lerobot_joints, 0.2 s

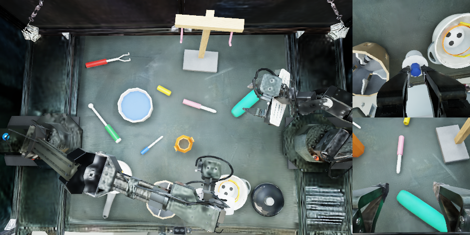R joints -39 -34 52 -153 -37 140, 135 -207 163, 16 62 -76, 97 -25 0, 64. L joints -16 51 -63 0 102 -100, -167 -65 124, 0 1 -100, -12 -99 -1, 14. Camera -3 -5 843, 11 3 -99, 1 -100 -3
{"right_j1.pos": -39.5, "right_j2.pos": -34.4, "right_j3.pos": 52.0, "right_j4.pos": -153.5, "right_j5.pos": -37.4, "right_j6.pos": 140.0, "right_grip.pos": 99, "left_j1.pos": -16.4, "left_j2.pos": 51.3, "left_j3.pos": -62.6, "left_j4.pos": -0.5, "left_j5.pos": 101.8, "left_j6.pos": -100.4, "left_grip.pos": 22}

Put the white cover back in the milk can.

{"right_j1.pos": -39.5, "right_j2.pos": -34.4, "right_j3.pos": 52.0, "right_j4.pos": -153.5, "right_j5.pos": -37.4, "right_j6.pos": 140.0, "right_grip.pos": 100, "left_j1.pos": -14.0, "left_j2.pos": 47.7, "left_j3.pos": -58.9, "left_j4.pos": -0.2, "left_j5.pos": 101.3, "left_j6.pos": -88.0, "left_grip.pos": 0}
